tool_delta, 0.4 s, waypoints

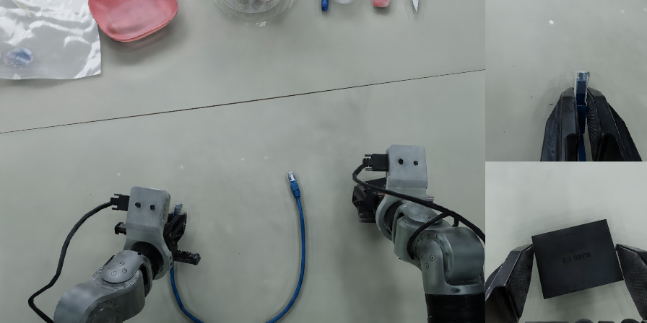R 200 718 286, -1 78 63, 100 4 -3, 63. L -94 724 251, 28 62 73, 96 -18 -22, 7. Camera 746, 0 91 42, 100 0 0

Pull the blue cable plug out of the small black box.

R492514510496499501460 L498497504504500503493
